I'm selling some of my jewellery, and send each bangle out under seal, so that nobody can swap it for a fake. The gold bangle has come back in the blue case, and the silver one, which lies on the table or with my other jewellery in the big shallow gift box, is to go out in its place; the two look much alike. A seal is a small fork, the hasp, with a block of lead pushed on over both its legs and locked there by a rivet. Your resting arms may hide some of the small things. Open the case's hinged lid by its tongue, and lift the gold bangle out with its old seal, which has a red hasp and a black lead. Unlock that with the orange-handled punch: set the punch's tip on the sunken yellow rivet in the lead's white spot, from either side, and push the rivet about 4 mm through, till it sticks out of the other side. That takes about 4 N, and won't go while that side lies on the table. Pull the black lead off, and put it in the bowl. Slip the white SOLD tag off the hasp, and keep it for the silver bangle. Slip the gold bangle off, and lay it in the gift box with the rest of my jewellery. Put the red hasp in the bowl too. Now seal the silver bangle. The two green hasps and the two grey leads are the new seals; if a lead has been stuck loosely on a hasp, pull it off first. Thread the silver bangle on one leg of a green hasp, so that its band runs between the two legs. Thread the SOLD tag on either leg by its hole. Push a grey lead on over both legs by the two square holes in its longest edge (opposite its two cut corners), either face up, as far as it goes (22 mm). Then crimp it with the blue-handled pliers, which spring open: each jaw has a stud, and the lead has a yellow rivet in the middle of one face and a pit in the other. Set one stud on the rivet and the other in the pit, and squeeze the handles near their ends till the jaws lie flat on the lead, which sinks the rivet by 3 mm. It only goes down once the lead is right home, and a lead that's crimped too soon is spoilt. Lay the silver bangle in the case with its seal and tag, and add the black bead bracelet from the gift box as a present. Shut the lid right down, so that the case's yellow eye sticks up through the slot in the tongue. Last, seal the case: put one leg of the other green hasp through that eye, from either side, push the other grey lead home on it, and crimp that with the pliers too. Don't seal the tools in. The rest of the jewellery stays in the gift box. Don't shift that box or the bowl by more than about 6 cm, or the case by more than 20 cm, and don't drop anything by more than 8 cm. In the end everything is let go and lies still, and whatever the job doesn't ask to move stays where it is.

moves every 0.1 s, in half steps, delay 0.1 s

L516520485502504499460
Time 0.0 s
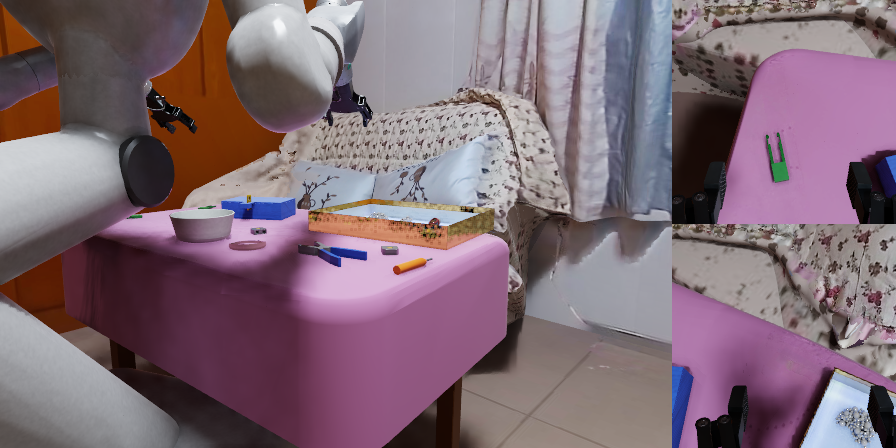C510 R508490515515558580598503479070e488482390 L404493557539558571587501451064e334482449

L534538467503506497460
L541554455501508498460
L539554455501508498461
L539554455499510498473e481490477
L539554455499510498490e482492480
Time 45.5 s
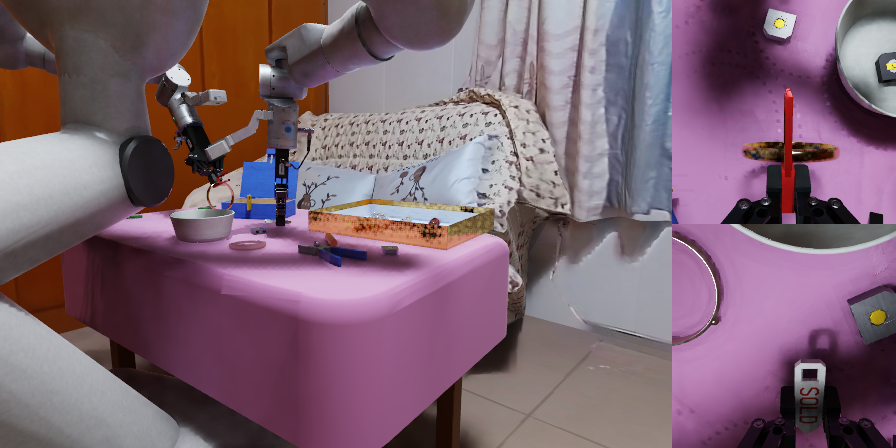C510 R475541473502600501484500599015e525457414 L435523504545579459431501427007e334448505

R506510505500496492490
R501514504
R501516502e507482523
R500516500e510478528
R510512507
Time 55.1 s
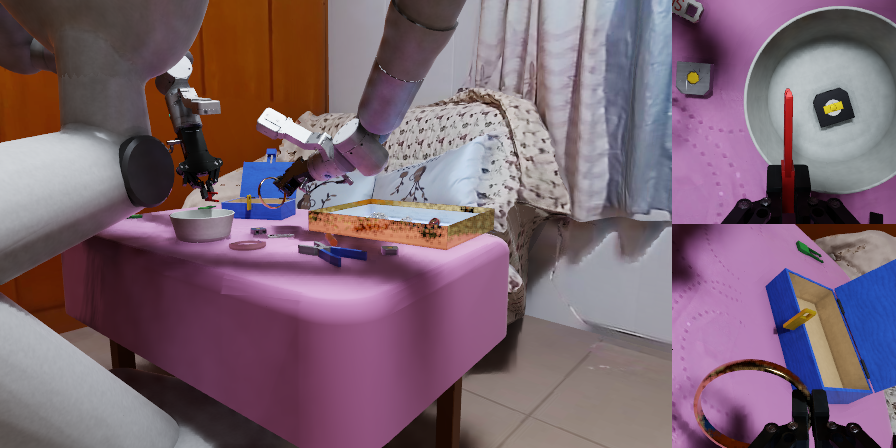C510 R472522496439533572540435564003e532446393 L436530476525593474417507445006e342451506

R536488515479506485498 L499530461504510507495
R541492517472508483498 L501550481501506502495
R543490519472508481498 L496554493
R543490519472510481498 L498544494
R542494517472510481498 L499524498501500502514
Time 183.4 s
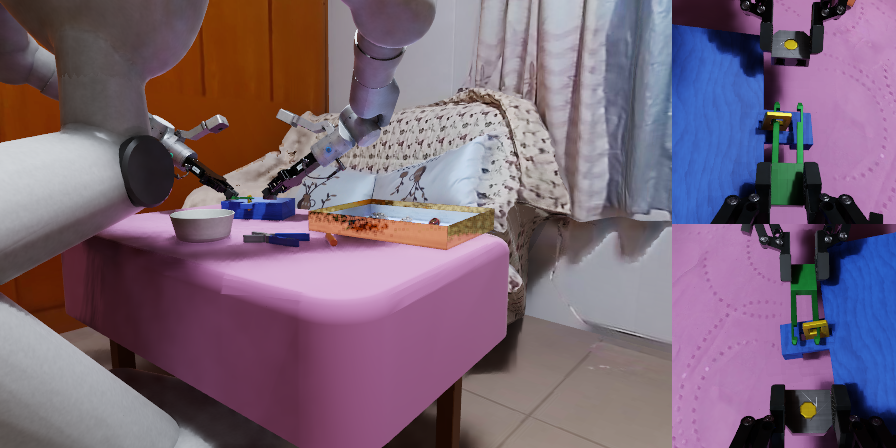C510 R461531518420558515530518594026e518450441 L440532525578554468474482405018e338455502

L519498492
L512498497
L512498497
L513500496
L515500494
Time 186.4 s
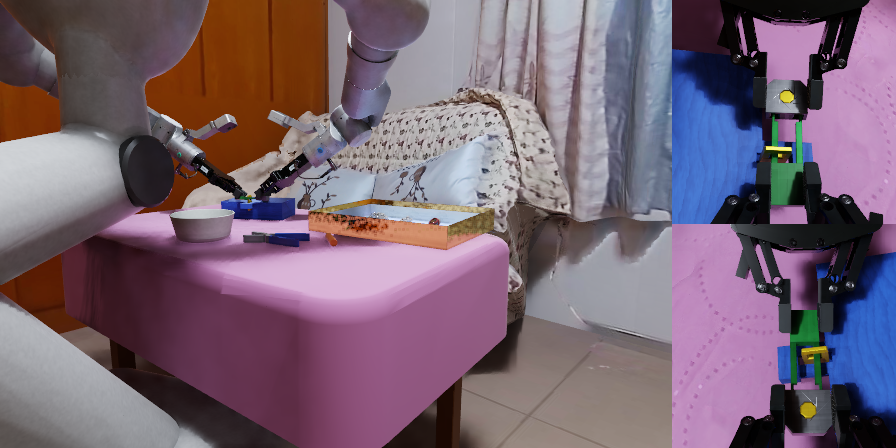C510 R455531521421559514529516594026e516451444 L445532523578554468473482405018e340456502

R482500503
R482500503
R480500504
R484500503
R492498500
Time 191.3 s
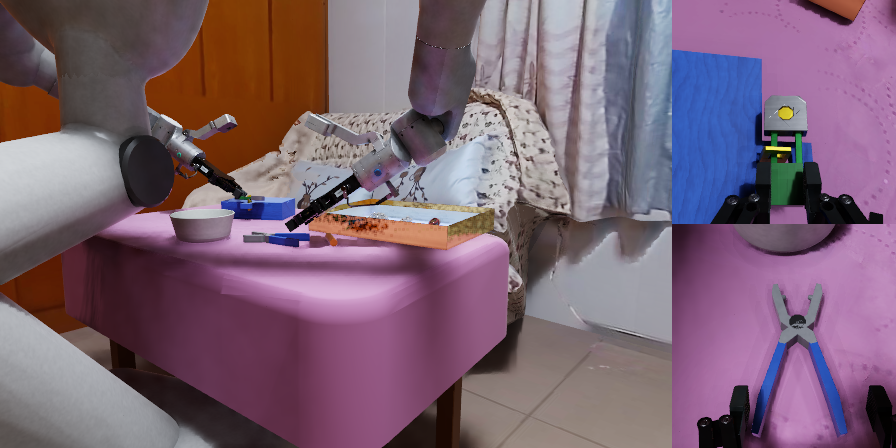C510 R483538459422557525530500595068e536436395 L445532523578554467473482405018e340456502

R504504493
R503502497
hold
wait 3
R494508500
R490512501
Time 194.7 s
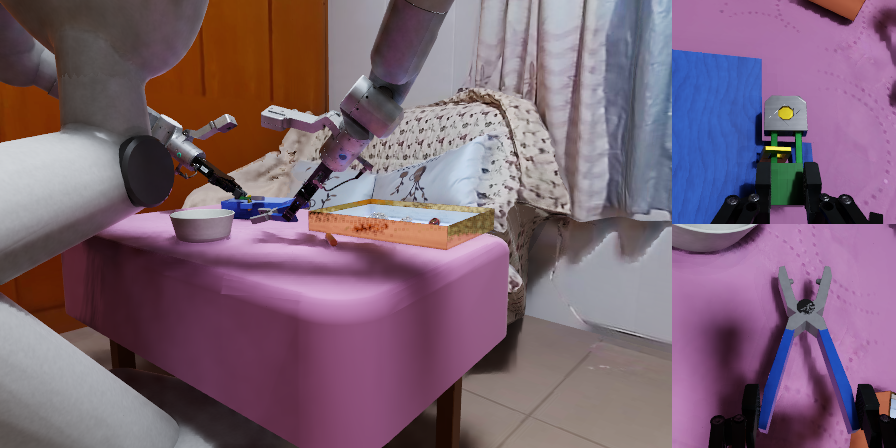C510 R480531472455564563537449578056e536429387 L445532523578554467473482405018e340456502

R489492526525510480500
R485494527523510481500
R485496527523510479500
R485496527525508480500
R485496525525508480500
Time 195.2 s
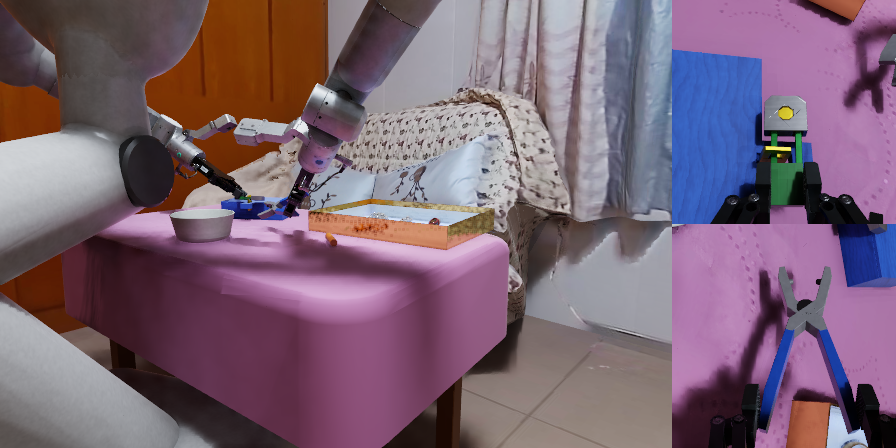C510 R479529479472555579531427561056e535435388 L445532523578554467473482405018e340456502

R487500527525510478500
R485502527525510478500
R485504525525508480500e474562510
R484504523525508480500e469562507
R488506522525512480500
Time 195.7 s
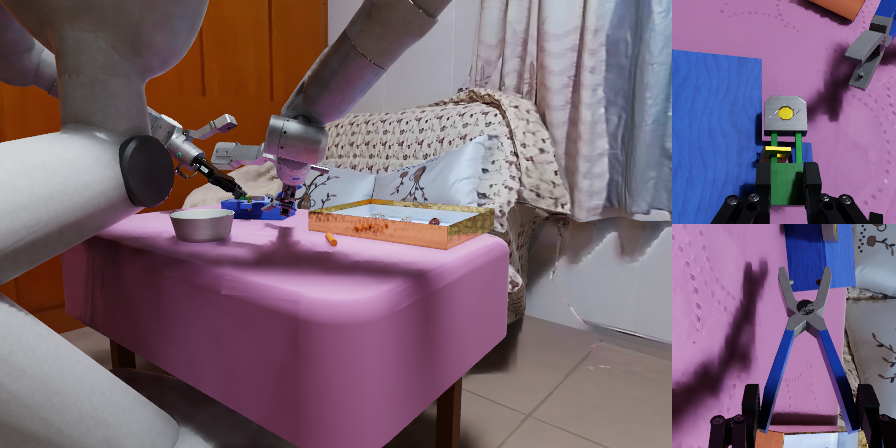C510 R476528487490537592518410539056e530449392 L445532523578554467473482405018e340456502

R485504525525510480500
R483504526523508481500
R485504521522508481500
R490504515515506487500
R491504513507504494500
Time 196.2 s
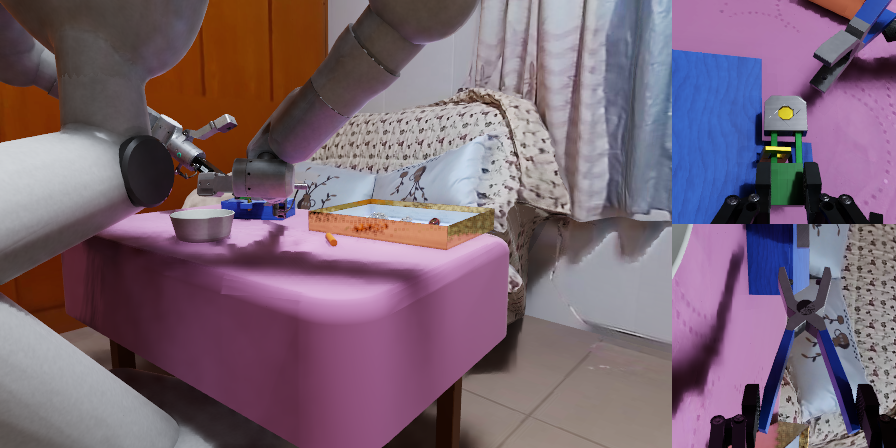C510 R472529492502518598504402518056e521462396 L445532523578554467473482405018e340456502

R494502514
R494502514504502499500
R496502514
R496500514503502497500
R497500511
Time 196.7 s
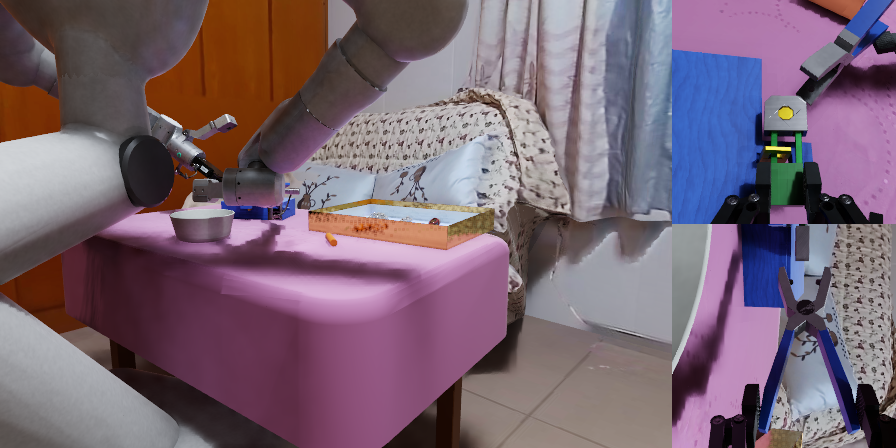C510 R470529495504516599503401516056e518465398 L445532523578554467473482405018e340456502

R500500506
R503500503
R505498503
R503498503
R503498503
R503498503
R503498503
R503498503
R503500503
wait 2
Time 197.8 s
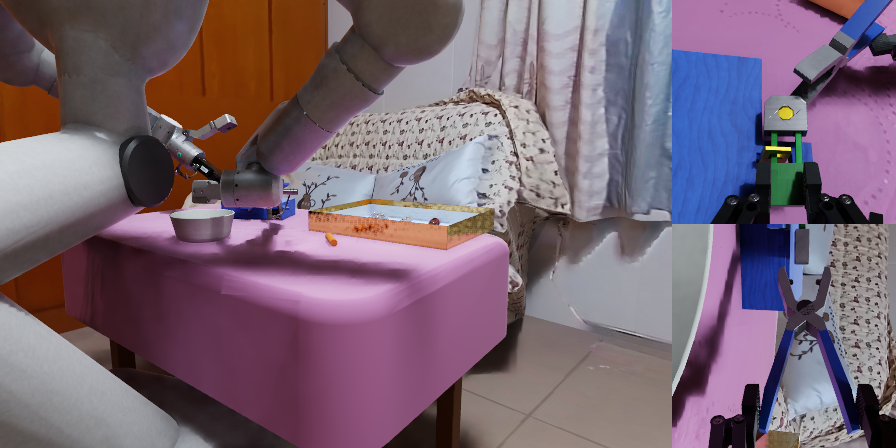C510 R470529496504515599502401515056e517467399 L445532523578554467473482405018e340456502

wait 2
R493502504500498500500
R485506506502496501500
R484506509
R488504510
R490502509
R490504509
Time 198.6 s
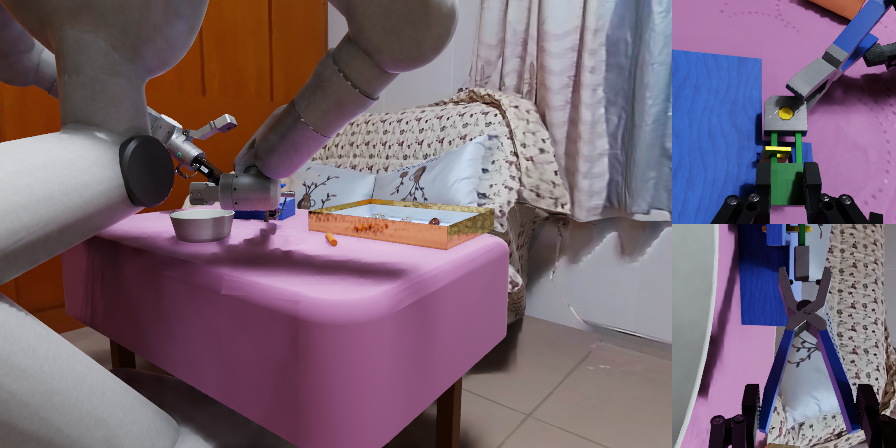C510 R468530498502514599502401514056e515468400 L445532523578554467473482405018e340456502

R491504511
R491504511
R495502506
hold
hold
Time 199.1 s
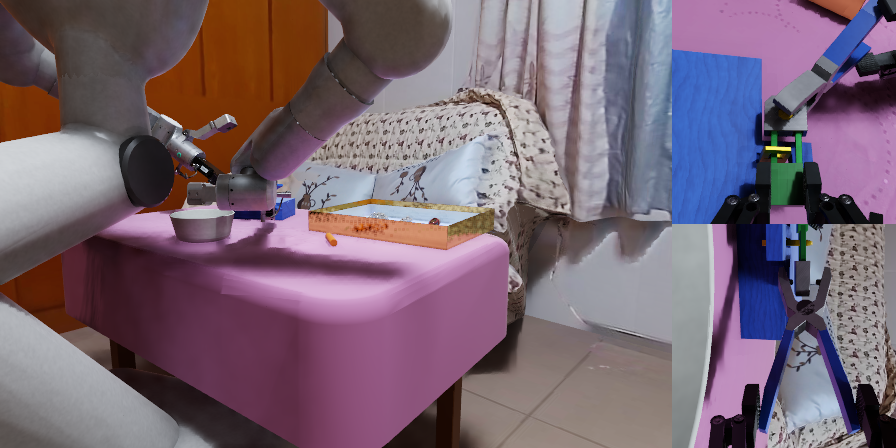C510 R466530500502514599502401514056e514469401 L445532523578554467473482405018e340456502

hold
R499502498498500499490
hold
R500498500500500500460
R502500499500500500460
R502500499500500500460
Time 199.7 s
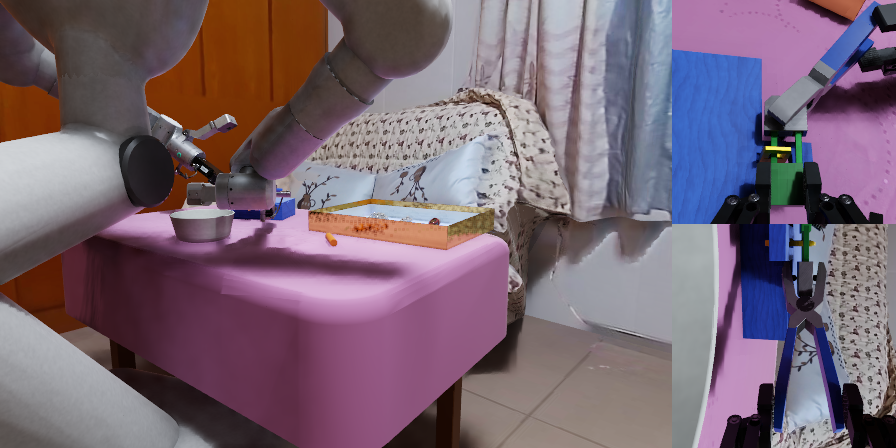C510 R466530500503515599502401515024e515469402 L445532523578554467473482405018e340456502

R502500499500500500477
R500500500500500500483
R499500498500500500483
R500500500500500500483
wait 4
R499500498500500500536
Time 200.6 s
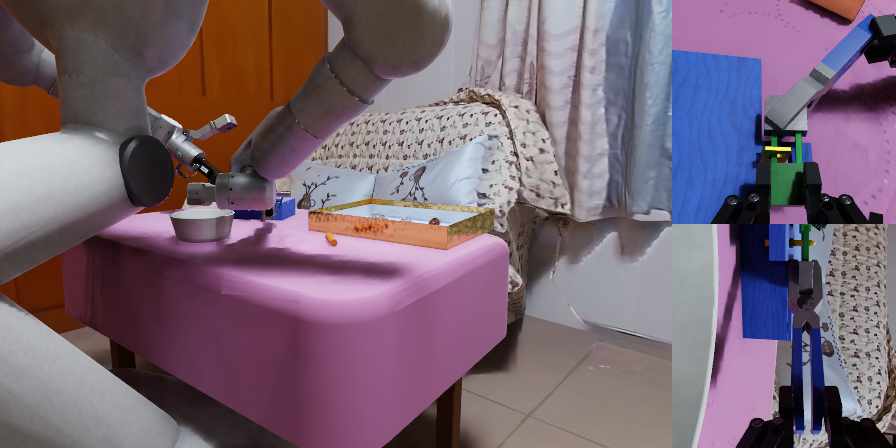C510 R466530500503515599502401515017e515469402 L445532523578554467473482405018e340456502

R500500500500500500536
R500500500500500500529
R500500500500500500508
hold
hold
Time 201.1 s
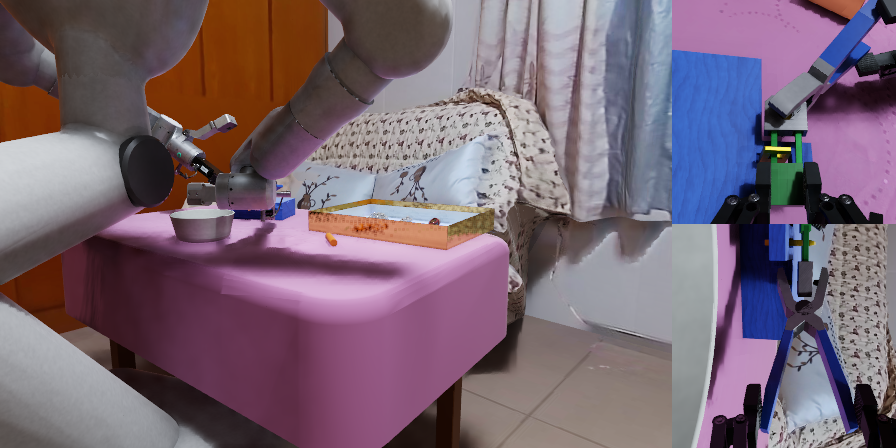C510 R466530500503515599502401515054e515468401 L445532523578554467473482405018e340456502

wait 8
R513496480
R524490462
R520496461493498510500
R510500470485498519500
R503502480480498525500 L500500500500500500514
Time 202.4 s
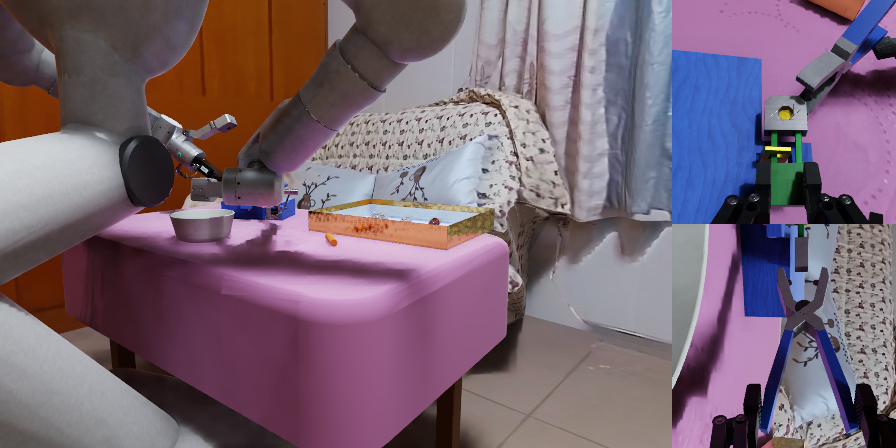C510 R470529494501520598508402520054e519464397 L445532523578554467473482405018e340456502

R497502488479496529500 L500500500500500500511
R496500495479496529500 L500500500500500500509
R499500496479498529500
R499498496479498529500 L485492505
R499500496479498527500 L469484509
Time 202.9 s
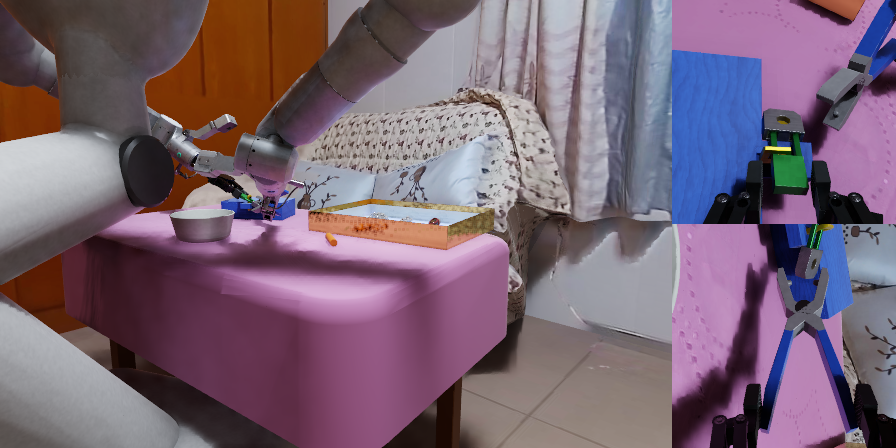C510 R468532490489541591535416542054e526456395 L443531523578554467473482406028e338454502

R499498498481498527500 L470458513
R498498499485498525500 L481438508
R500498500490500515500 L492446507
R499500498487500519500 L497476503
R494502495481498528500 L500494500
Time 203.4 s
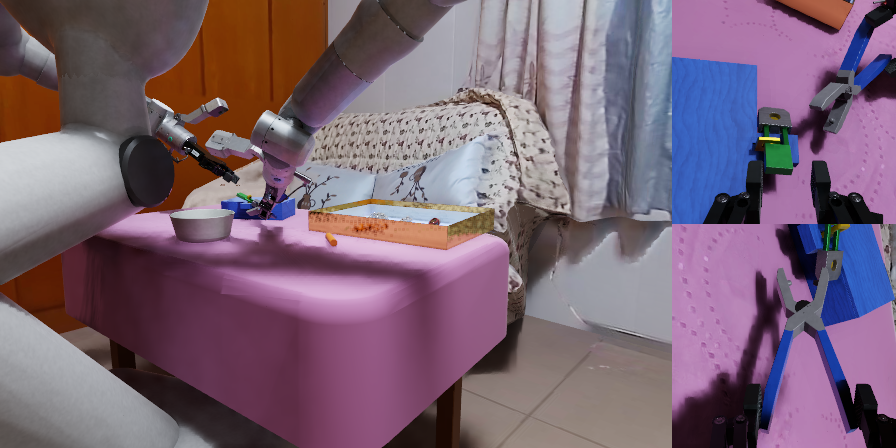C510 R467533489477551583551434555054e529450393 L440522525578554467473482405028e333451502

R499500498479498529500
R501500498479498527500
R501500496481498528500
R501502496481500528500
R503506495481500527500
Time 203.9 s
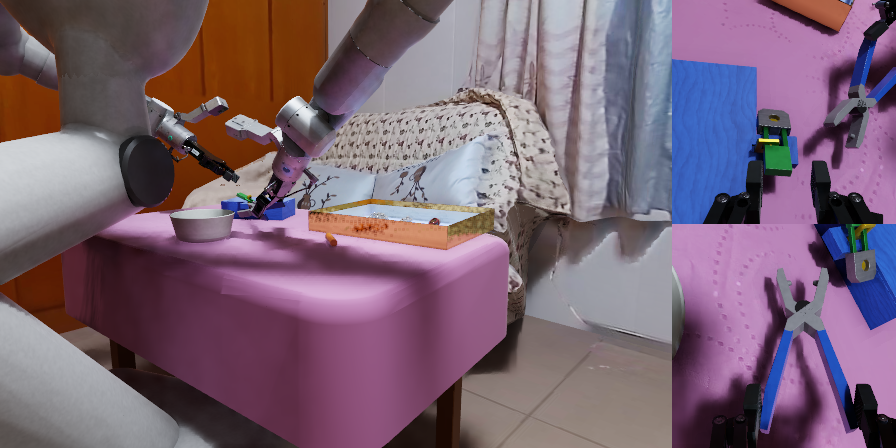C510 R466534487463558572564459565054e532446393 L440522525578554467473482405028e333451502

R503504495481500528500
R504506493481500528500
R504506493481498528500
R503512491481498527500
R504516493482500524500
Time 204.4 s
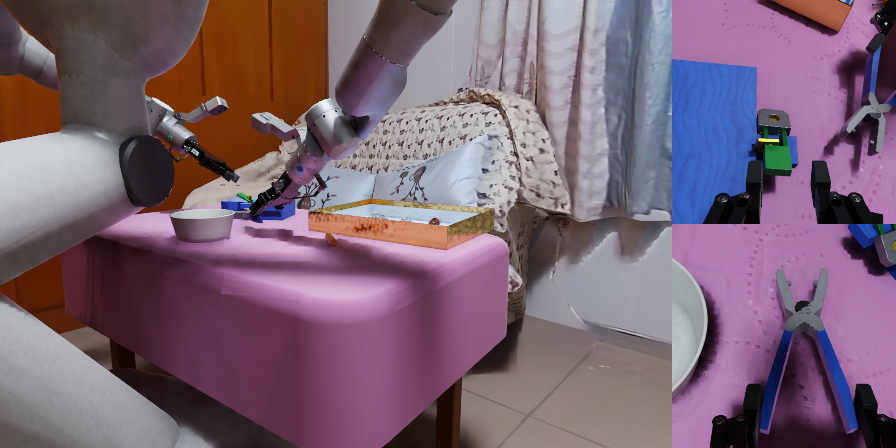C510 R465537484446558561570491571054e532445393 L440522525578554467473482405028e333451502

R501510498490500515500e493512498
R501508504e493514496
R498514501
R498516499
R498514499
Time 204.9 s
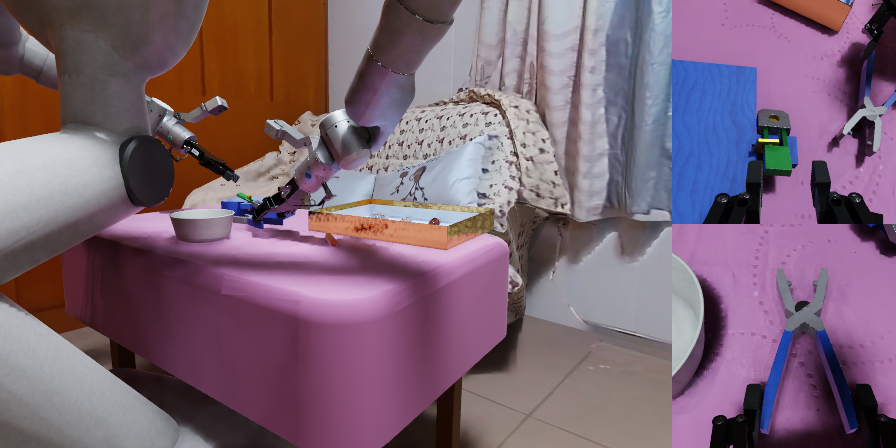C510 R466540484442557558570498571054e531447394 L440521525578554467473482405028e333451502

R498514499
R495514497
R495508497500500500515
R497502497500500500515
R498500499501500502509
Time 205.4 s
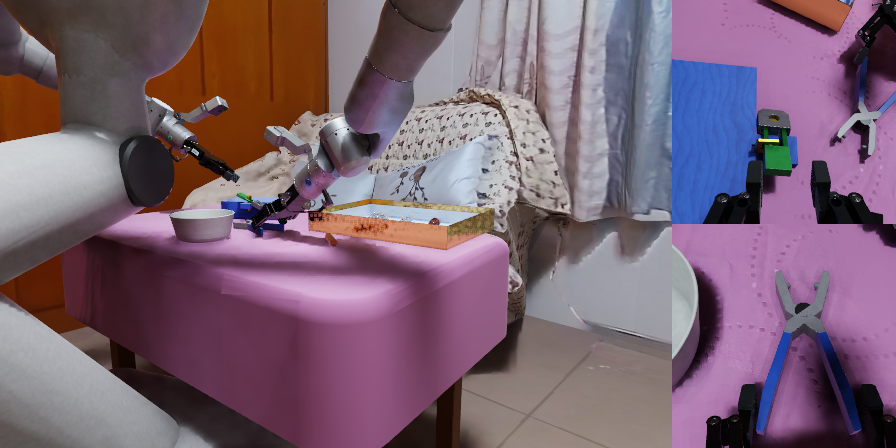C510 R466542484442557558570498571067e530449394 L440521525578554467473482405028e333451502

hold
hold
hold
hold
hold
hold
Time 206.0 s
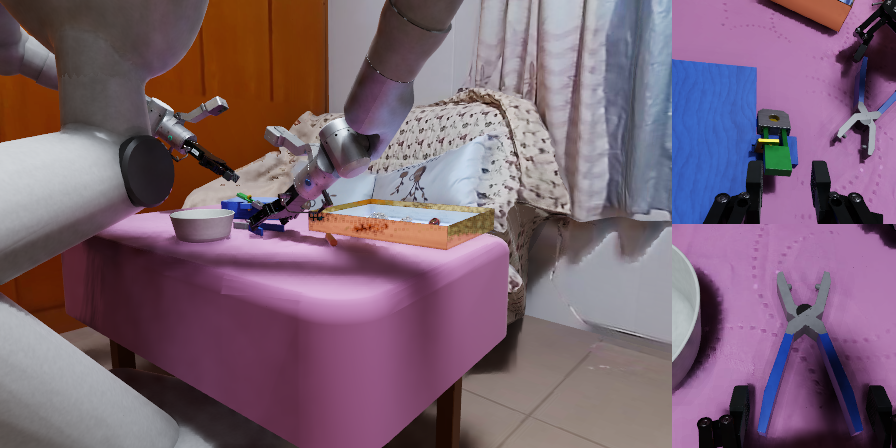C510 R465542483442557558570499571068e531447394 L440521525578554467473482405028e333451502

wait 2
R500480500
R500460500
R503438503
R505424503
R505450503
R503484503
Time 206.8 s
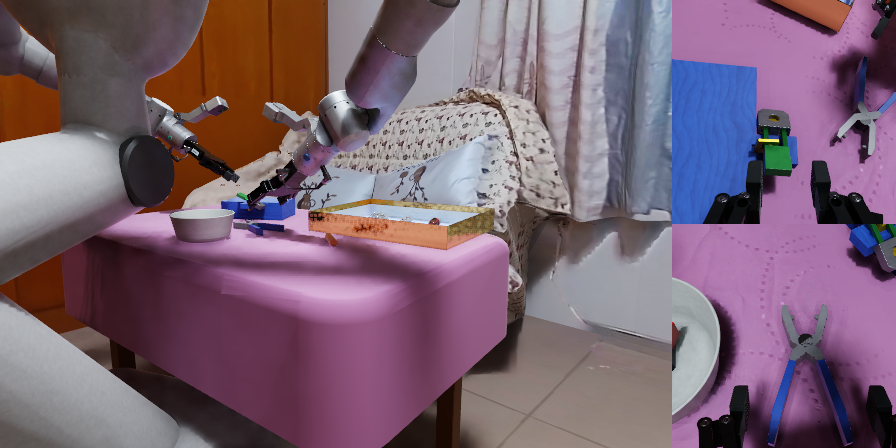C510 R465529483442556558570499571068e533442391 L440521525578554467473482405028e333451502

hold
hold
hold
hold
hold
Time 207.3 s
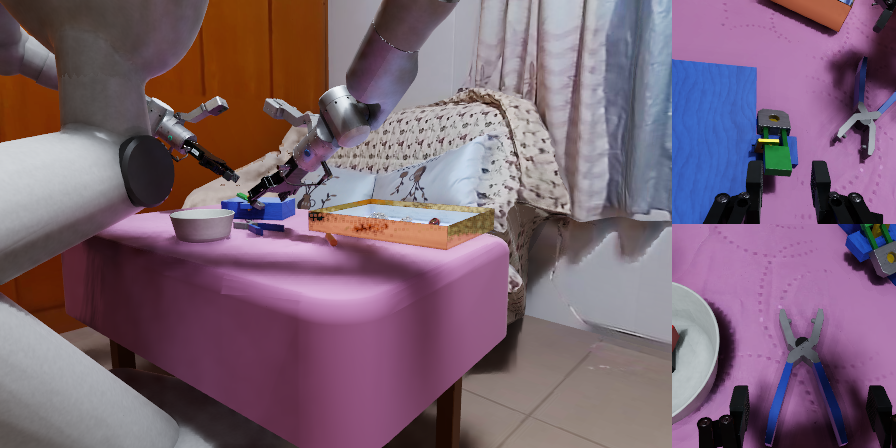C510 R465529483442557558570499571068e533441391 L440521525578554467473482405028e333451502

hold
hold
hold
hold
hold
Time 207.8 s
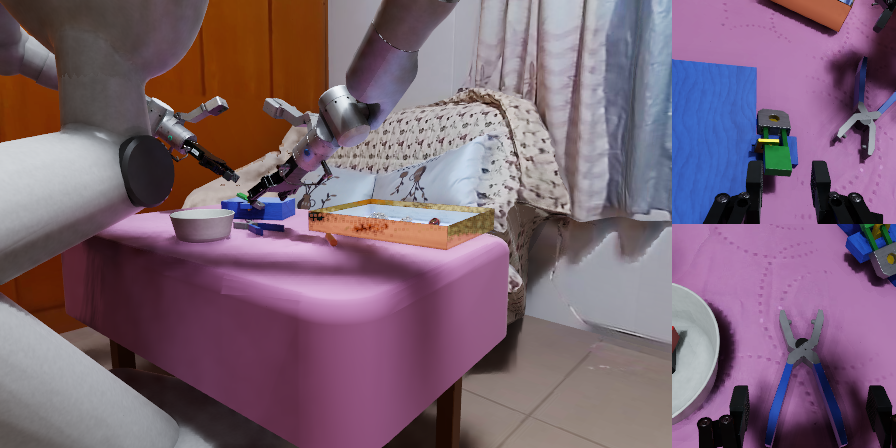C510 R465529483442557558570499571068e533441391 L440521525578554467473482405028e333451502

hold
hold
hold
hold
hold
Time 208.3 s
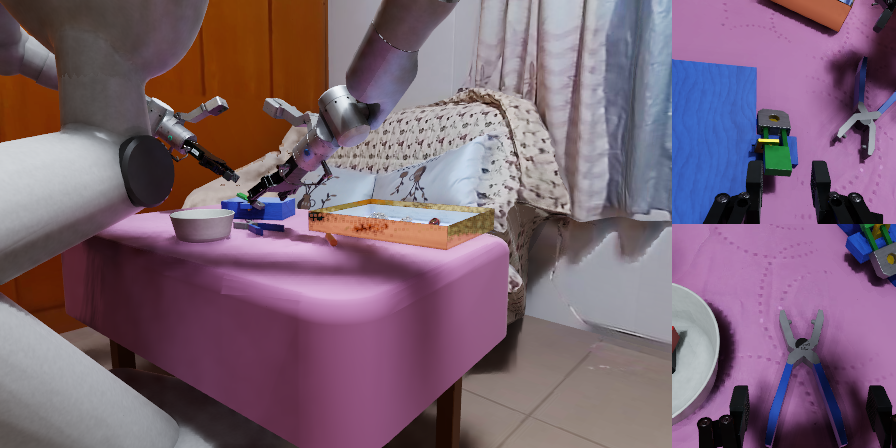C510 R465529483442557558570499571068e533441391 L440521525578554467473482405028e333451502

done
